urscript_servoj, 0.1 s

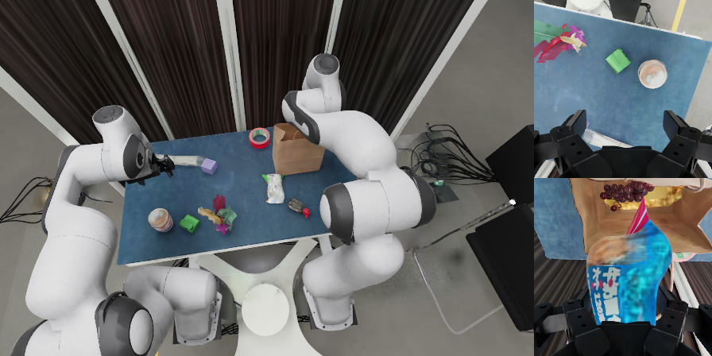R joints 10 -3 -9 -122 -3 143 135, 621 -238 351, 39 -2 -92, -5 100 -4, 68. L joints -9 -37 17 -145 10 109 123, 354 319 350, 0 0 -100, -24 97 0, 84. Camera -133 -22 1202, 47 -3 -88, -9 -100 -2
servoj([0.1709, -0.0493, -0.1505, -2.1380, -0.0519, 2.4899, 2.3590]) # right
rq_move(50) # right
servoj([-0.1515, -0.6488, 0.2906, -2.5288, 0.1819, 1.8952, 2.1401]) # left
rq_move(4) # left

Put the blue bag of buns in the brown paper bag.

servoj([0.1618, -0.1431, -0.1544, -2.3652, -0.0771, 2.7870, 2.3863]) # right
